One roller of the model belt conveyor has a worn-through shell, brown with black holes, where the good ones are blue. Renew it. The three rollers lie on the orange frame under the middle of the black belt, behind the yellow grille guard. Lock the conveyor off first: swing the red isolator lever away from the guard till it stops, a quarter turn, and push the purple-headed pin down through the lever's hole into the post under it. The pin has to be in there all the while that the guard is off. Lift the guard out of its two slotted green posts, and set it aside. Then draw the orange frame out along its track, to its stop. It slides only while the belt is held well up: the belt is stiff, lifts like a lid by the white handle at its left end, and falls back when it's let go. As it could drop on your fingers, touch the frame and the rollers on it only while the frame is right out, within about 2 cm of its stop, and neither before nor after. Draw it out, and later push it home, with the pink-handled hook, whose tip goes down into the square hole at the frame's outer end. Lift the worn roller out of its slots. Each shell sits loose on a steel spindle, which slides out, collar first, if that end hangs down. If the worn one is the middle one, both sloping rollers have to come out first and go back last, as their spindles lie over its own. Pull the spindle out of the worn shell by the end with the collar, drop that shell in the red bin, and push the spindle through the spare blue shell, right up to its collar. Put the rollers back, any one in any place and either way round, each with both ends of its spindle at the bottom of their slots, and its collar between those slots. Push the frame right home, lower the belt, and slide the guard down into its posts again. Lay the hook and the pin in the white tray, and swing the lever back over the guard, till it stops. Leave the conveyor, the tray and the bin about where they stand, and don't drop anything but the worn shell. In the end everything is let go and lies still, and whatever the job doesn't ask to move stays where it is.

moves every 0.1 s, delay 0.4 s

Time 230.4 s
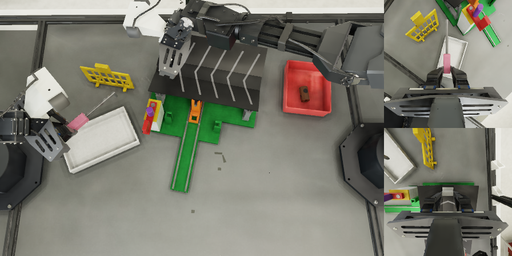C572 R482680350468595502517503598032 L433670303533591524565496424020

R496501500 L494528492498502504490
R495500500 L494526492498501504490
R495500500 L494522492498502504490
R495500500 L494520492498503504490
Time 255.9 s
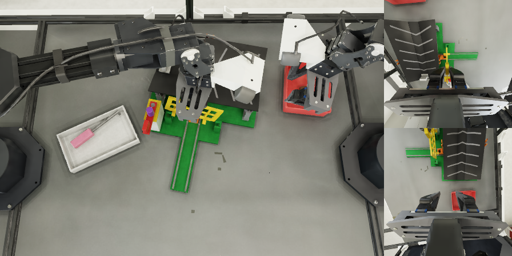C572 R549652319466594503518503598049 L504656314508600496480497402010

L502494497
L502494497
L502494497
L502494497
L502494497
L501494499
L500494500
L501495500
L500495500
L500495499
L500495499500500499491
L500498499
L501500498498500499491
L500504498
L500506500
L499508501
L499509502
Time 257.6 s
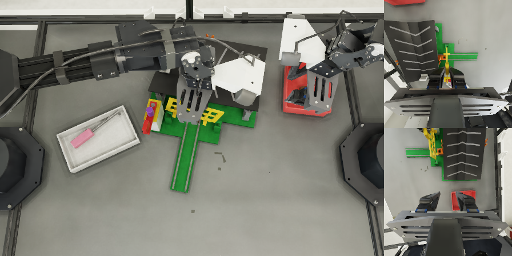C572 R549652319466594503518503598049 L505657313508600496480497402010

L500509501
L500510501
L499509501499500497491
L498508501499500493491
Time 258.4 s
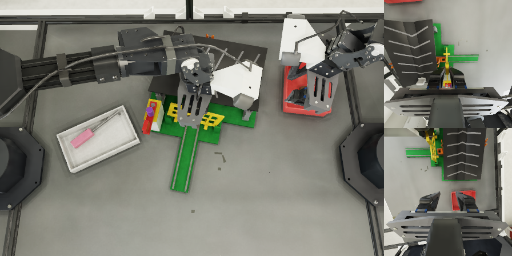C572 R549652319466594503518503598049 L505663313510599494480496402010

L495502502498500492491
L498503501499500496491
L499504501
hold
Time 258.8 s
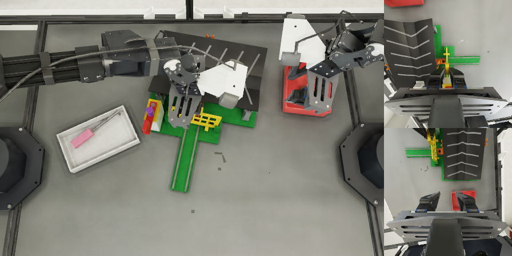C572 R549652319466594503518503598049 L503666313521597492479496402010

L499503500
L499504500
L499505501
L499506501
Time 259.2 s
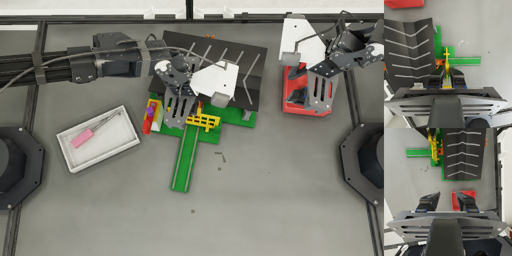C572 R549652319466594503518503598049 L502668313526596491479496402010

L500504501
L500503501
L499503501
L500502501
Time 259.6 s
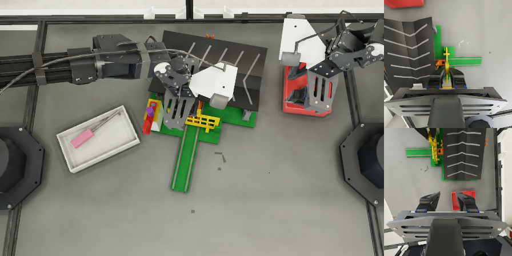C572 R549652319466594503518503598049 L502669313527596491479497402010

L500502501
hold
hold
hold
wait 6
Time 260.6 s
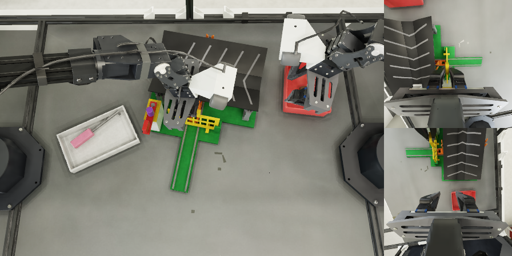C572 R549652319466594503518503598049 L502670313527596491479496402010

L500500500500499499523
L500500500500500500523
L499500500500500500517
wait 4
L499495500
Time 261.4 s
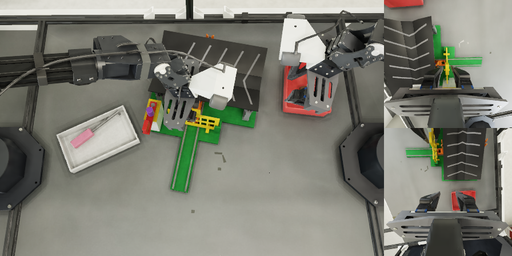C572 R549652319466594503518503598049 L502670313527596490479496402031

L499491500
L500479501
L501467501500500498500
L494463502498506493500
L487466503496511489500
L480475505495514488500
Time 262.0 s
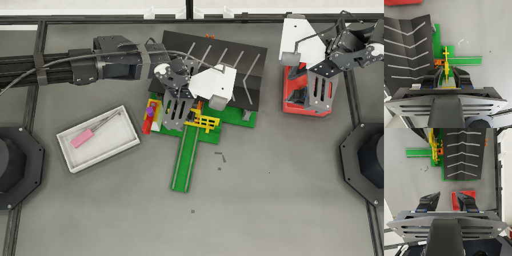C572 R549652319466594503518503598049 L501670313525596490478495402031

L477482505494514488500
L476486502493514489500
L476487502493514489500
L476487501492515489500
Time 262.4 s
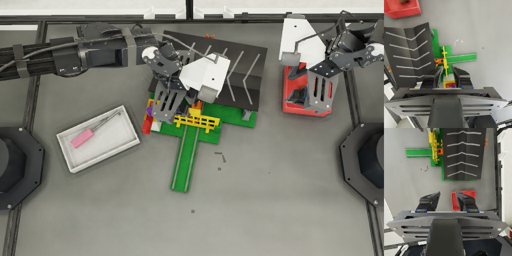C572 R549652319466594503518503598049 L498661313530594484467494406031

L476487500492515489500
L476488501492515489500
L476488501492515489500
L476489500492515489500
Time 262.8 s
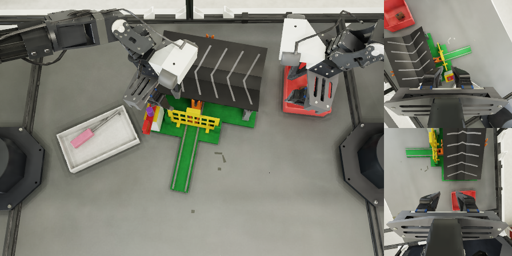C572 R549652319466594503518503598049 L490656315538588470448494415031

L478491500493514490500
L484493499494510493500
L491500498496505496500
L495506497497503498500
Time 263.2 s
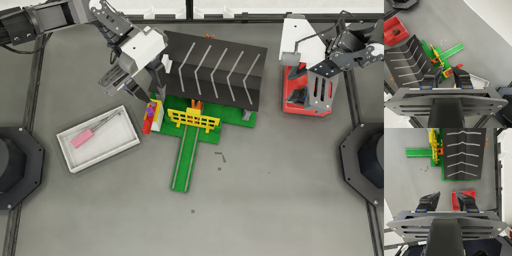C572 R549652319466594503518503598049 L481653316542579455431496428031

L497508498
L498509499
L498511500498501500500
L499511500
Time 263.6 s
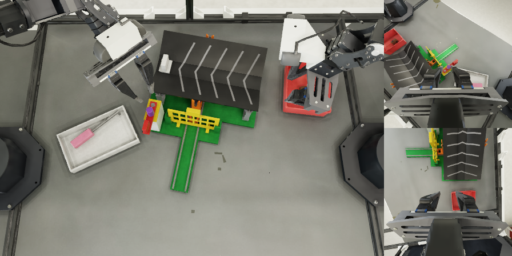C572 R549652319466594503518503598049 L476652316542573447423499437031

L498511500497501500500
L499508499
L499505500
L500503499
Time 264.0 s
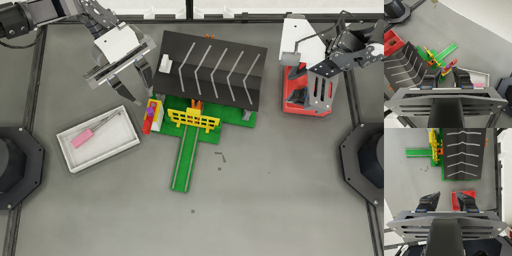C572 R549652319466594503518503598049 L475654316542573445421499439031

L500503499
L500503499
L500503499
L500502499
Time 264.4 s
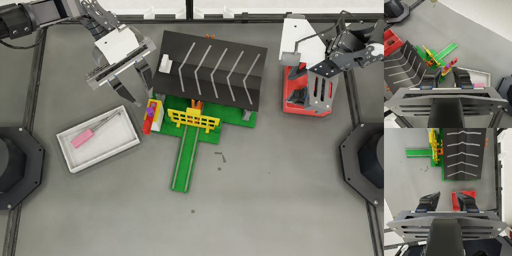C572 R549652319466594503518503598049 L474656316542572444421499439031

L500502499
L500502499
L500502499
L500502499
L500502499
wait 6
L500503500
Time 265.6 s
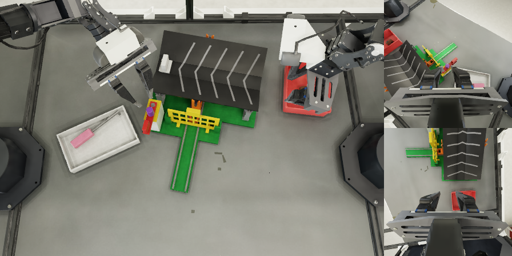C572 R549652319466594503518503598049 L474657316542571444421498439031

L501506499
L502512497
L503516495
L503514495
L504512494
L504510494
L504509494
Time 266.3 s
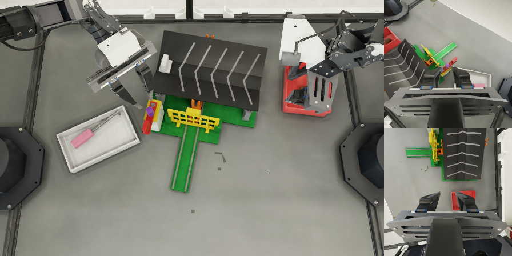C572 R549652319466594503518503598049 L474660316542571443421497439031

L502506495
L502506495
L503507495
L503508494
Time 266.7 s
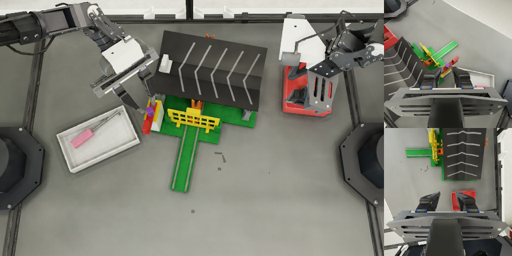C572 R549652319466594503518503598049 L475664315542571444421497438031

L503506494
L502504495
L501502496
L501500497
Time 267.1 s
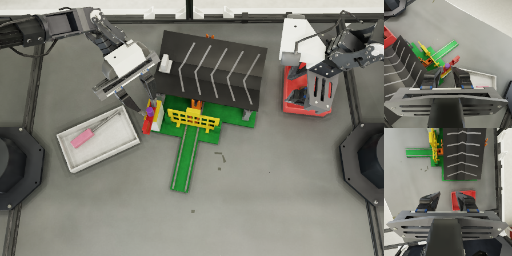C572 R549652319466594503518503598049 L476666314542571444422497438031

L502499497
L502500497
L502499497
L502499497
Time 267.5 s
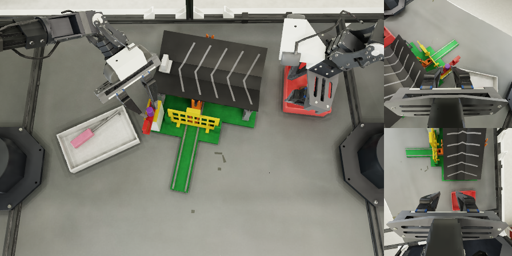C572 R549652319466594503518503598049 L476668314542571444421497438031

L501500497
L501500498
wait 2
L500500499501500499469
L501499500501500499469
L500499499500500500483
L499499500500500500486
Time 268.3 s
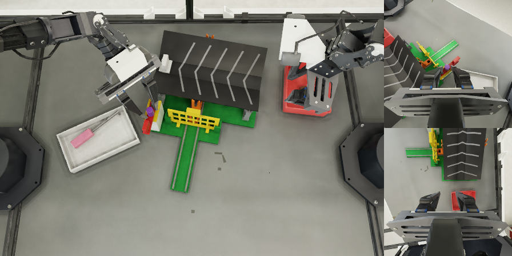C572 R549652319466594503518503598049 L476668313542571443421497439031

L500499499500500500486
L500499499500500500486
L500496500
L500493500
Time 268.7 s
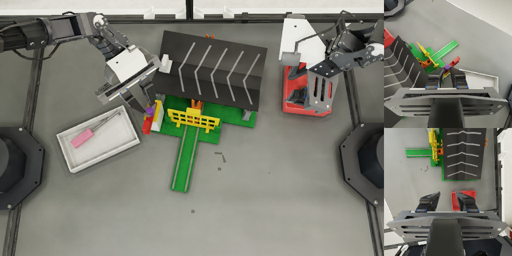C572 R549652319466594503518503598049 L476668313542571444421498439015

L500484500
L500475500
L501467500
L501463500
L496469499506504503490
L492475498510507507490
L490486497514509509490
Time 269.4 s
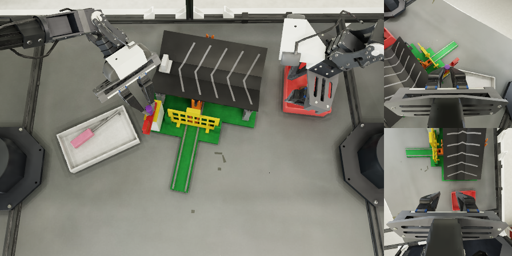C572 R549652319466594503518503598049 L476664313542571443421497438015

L488493498516510510490
L487498499518511511490
L487499499519511510490
L488500499519512509490
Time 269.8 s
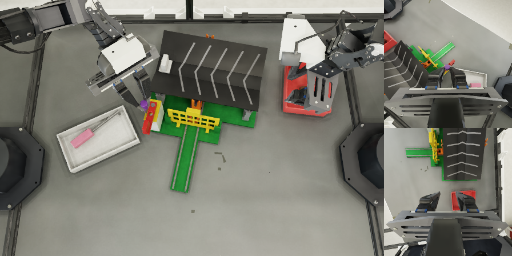C572 R549652319466594503518503598049 L474656312534577446419495442015

L488500500519512508490
L488501501519512506490
L488502501519512505490
L487504500519512505490
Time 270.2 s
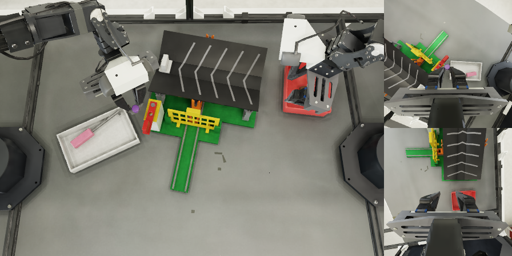C572 R549652319466594503518503598049 L469658310515590459412493452015

L486505500520513505490
L486506499519513503490
L487506499519514502490
L487507500519514501490
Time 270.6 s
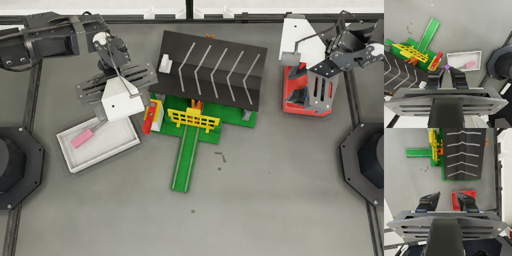C572 R549652319466594503518503598049 L465659309502597478406494465015

L487508500519515500490
L488508500518515499490
L488508501518516499490
L489508500517516498490
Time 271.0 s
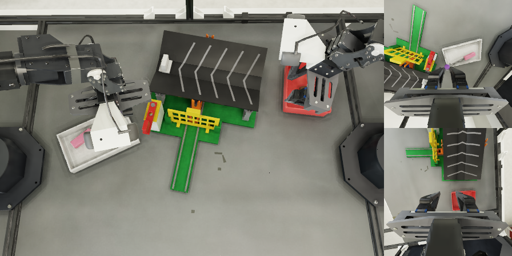C572 R549652319466594503518503598049 L460662308495600500402495481015

L489508500516517497490
L489509500516517496490
L489510500516517496490
L489511500515518496490
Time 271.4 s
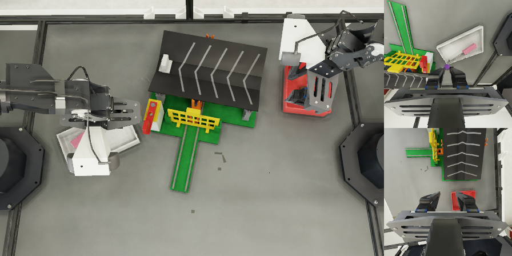C572 R549652319466594503518503598049 L455666307497598521400497499015

L490511499514519496490
L490512499513519495490
L491512499513520495490
L491516499512520495490
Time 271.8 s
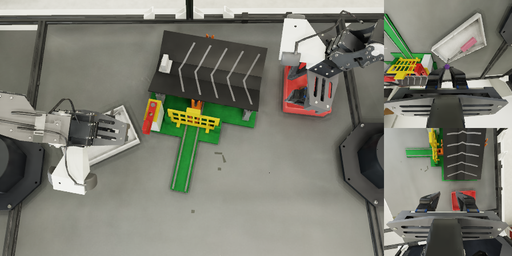C572 R549652319466594503518503598049 L451670305507592538402499520015

L491519498512520495490
L494524499508514497490
L498525500505508499490
L499523501503504500490
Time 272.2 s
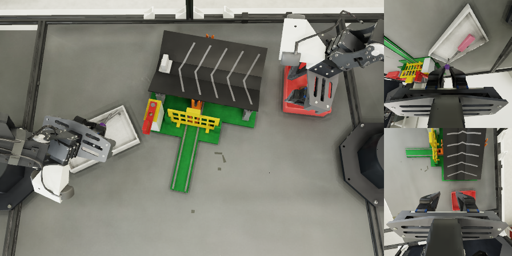C572 R549652319466594503518503598049 L447675305522585548409500541015

L499519501502503501490
L499516501501503501490
L500514501
L499512501
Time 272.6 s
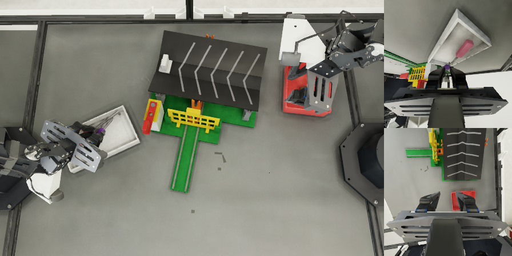C572 R549652319466594503518503598049 L445682304532579551415500553015

L499509502
L499509502
L499509502
L499510502
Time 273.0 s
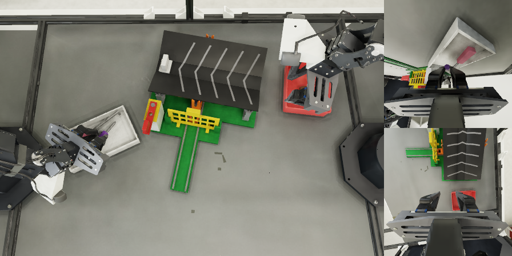C572 R549652319466594503518503598049 L445687304534579551417500555015

L498508502
L498506502
L498504502
L498503502
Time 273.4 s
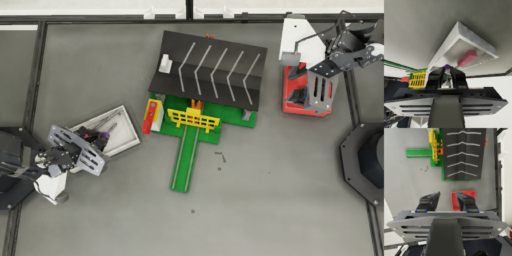C572 R549652319466594503518503598049 L445689304534579551417500555015

L498502502
L498503502
L498503502
L498503502
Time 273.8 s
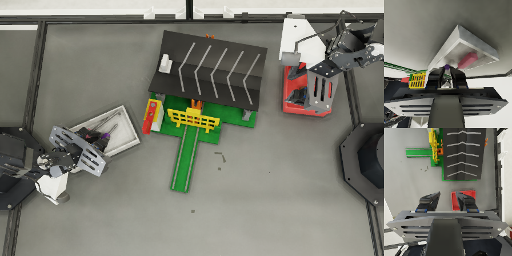C572 R549652319466594503518503598049 L445691304534579551417500556015

L498502501
L498502502
L499501501
L499501501
L498502502
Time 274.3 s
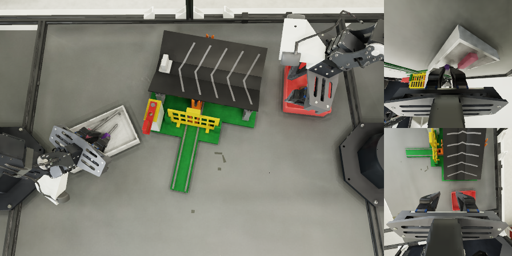C572 R549652319466594503518503598049 L445691304534579551417500556015

L498502502
L499501501
hold
L499501502
L499501501
L499501501
L499501501
L499501501501500501514
L499501502501499501514
L499501501500500500511
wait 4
L500495501
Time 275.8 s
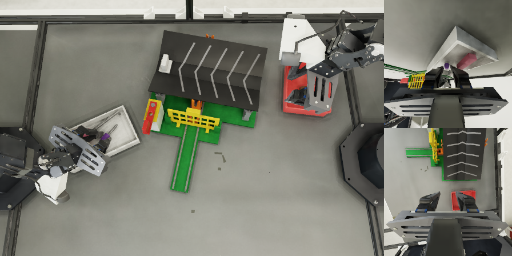C572 R549652319466594503518503598049 L445691304533579551417499555027

L500490501
L500478501
L501468501500498501500
L513458500494494502509
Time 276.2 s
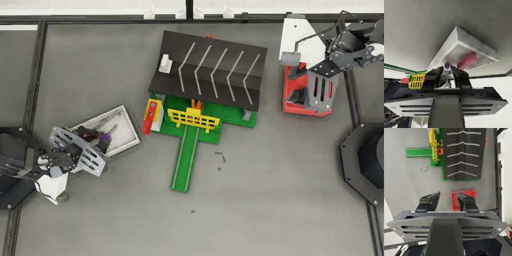C572 R549652319466594503518503598049 L445691304534579551417499556027

L522453500488491503509
L529454500484487504505
L533456500482486505500
L534461498481486506500
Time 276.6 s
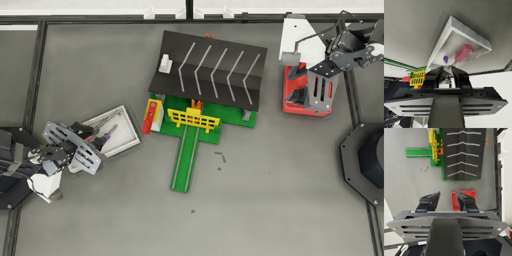C572 R549652319466594503518503598049 L444683304532580551418497557029

L535464499480486506500
L535466498480487506500
L536468499481488506500
L534473499483489505500
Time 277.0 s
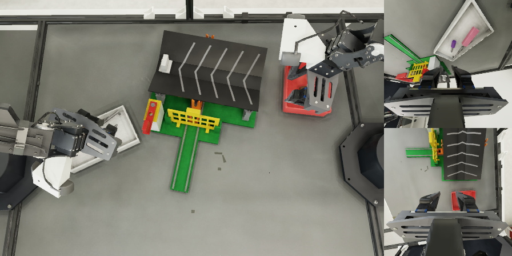C572 R549652319466594503518503598049 L453669305520590540411499546035

L529479499485490505500
L524483498488492503500
L517487499492496501500
L512496499495498500500
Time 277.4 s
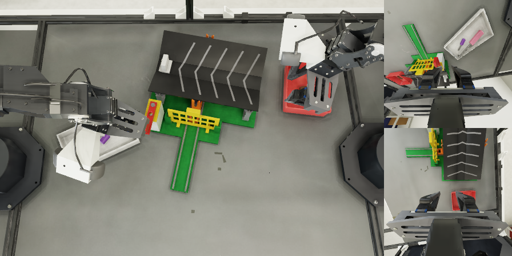C572 R549652319466594503518503598049 L464658305506598520405499530035

L509501500497499499500
L508503500498499499500
L508503500498499499500
L508502500
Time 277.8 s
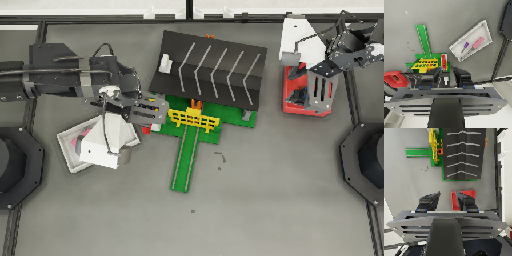C572 R549652319466594503518503598049 L471655304499600508402498522035

L508502501498499498500
L507502501498499498500
L506500501
L505498500
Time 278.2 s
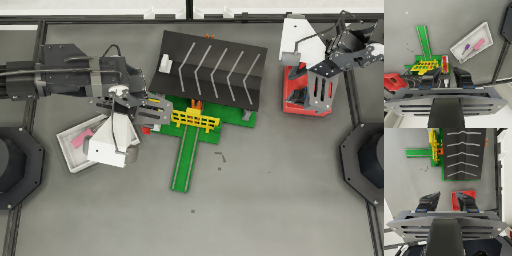C572 R549652319466594503518503598049 L472658304497600505402496521035

L504496500
L504496501
L504496500
L504496500
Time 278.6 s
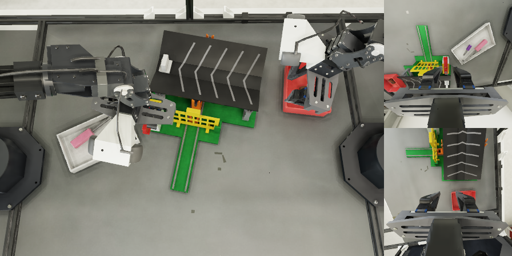C572 R549652319466594503518503598049 L473660304497600504402497520035

L504495500
L504495500
L504495500
L503496500
L503496500
L503496501
L503496501
L502497501
L502497501
L501497500
L502497500
L502497501
L501497500
L502497500
L502497501
L502497500
L502497500
L502497501
L501497500
L501498500
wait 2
L500502500
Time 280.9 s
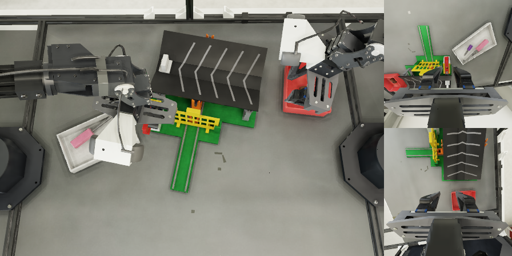C572 R549652319466594503518503598049 L474659304498600503402498520035

L501506500
L500513499
L499520499
L497524499
L497523499
L497517499
L496510499
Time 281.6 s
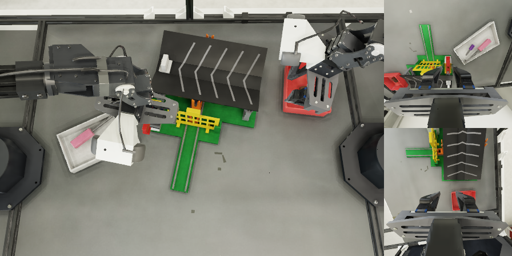C572 R549652319466594503518503598049 L475661305500600504402499520035

L496506499499500502472
L496505499499500502472
L496505499500500502485
L496504499
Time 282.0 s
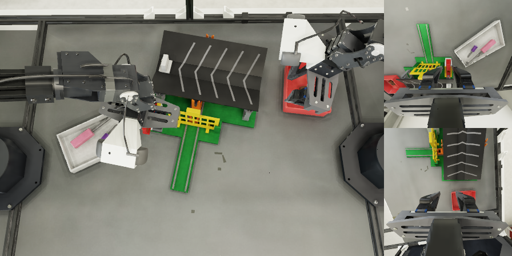C572 R549652319466594503518503598049 L475666305500600504402500520035

L497504499
L496504499
L500504499500492501500
L504504498500485501500
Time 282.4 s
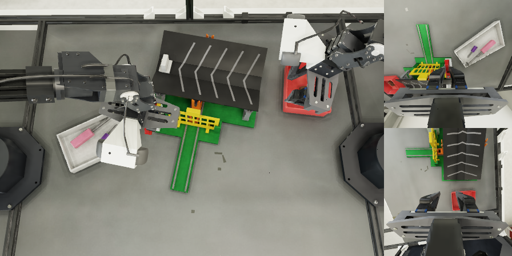C572 R549652319466594503518503598049 L475666304500600503402499520011

L507504498500481501500
L509504498500480501500
L510504499500479501500
L510504500500479501500
L509504500500480501500
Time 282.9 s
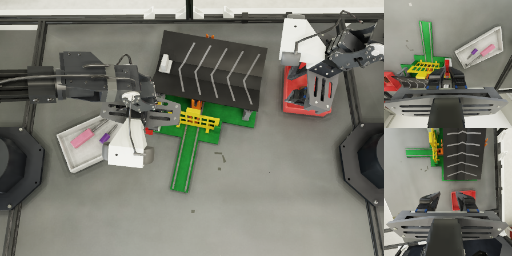C572 R549652319466594503518503598049 L476666304500600503400499508010

L509504501500480501500
L509504502500480501500
L509504502499480502500
L509504503499480501500
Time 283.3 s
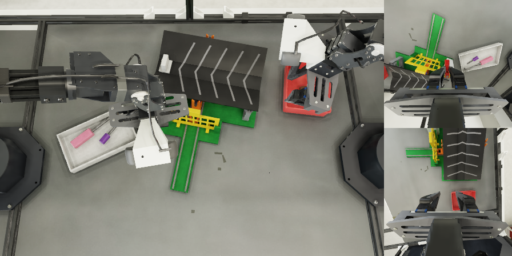C572 R549652319466594503518503598049 L480666304499600503402500480010

L509504503499480501500
L509504504500479501500
L509504504500479501500
L508504505500480501500
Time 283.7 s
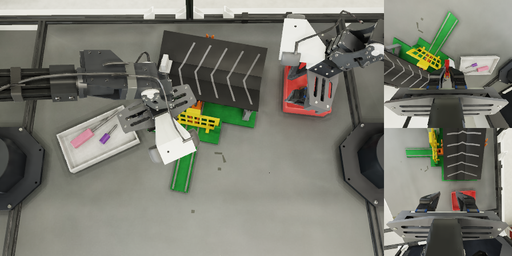C572 R549652319466594503518503598049 L484666306498600502410499455010

L508504506500480501500
L508504506500480500500
L507503506500480500500
L506504507500480500500
